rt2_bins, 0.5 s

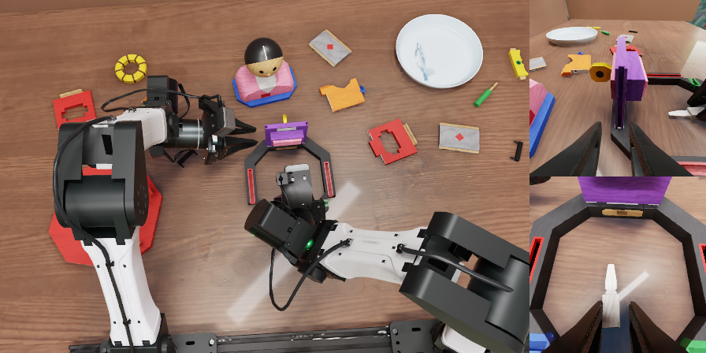R 275 2 14, 70 3 -72, 5 -100 2, 23. L 392 73 52, 2 -97 -26, -100 -2 0, 25. Camera 30 52 850, 33 0 -94, -6 -100 -2

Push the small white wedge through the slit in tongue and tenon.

0 128 129 128 128 128 128 192 128 128 128 128 128 128 186
